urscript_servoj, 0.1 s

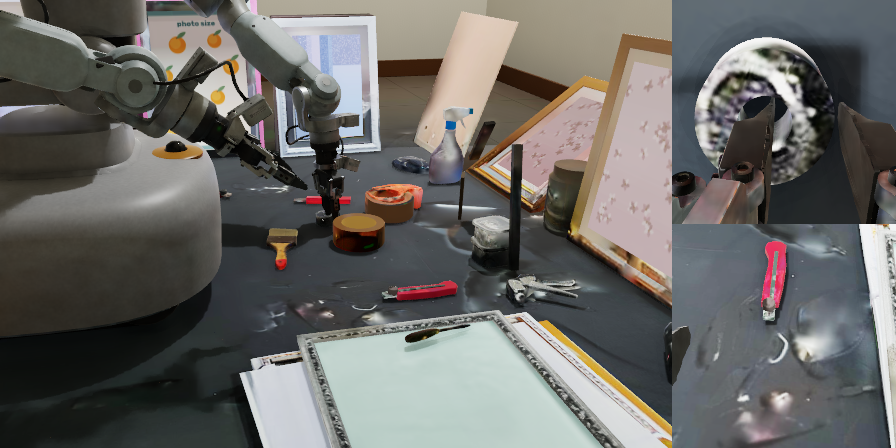R joints -110 73 28 124 12 -16 5, 302 -224 269, 81 9 -59, 11 -99 1, 92. L joints 19 -59 51 -58 -123 24 -42, 445 209 22, 7 -5 -100, 34 -94 7, 27. Camera 158 -1218 600, 19 91 -38, 98 -20 0
servoj([-1.9213, 1.2660, 0.4946, 2.1565, 0.2098, -0.2742, 0.0822]) # right
rq_move(0) # right
servoj([0.3347, -1.0362, 0.8890, -1.0164, -2.1483, 0.4177, -0.7338]) # left
rq_move(181) # left

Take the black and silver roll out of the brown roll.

rq_move(157) # left
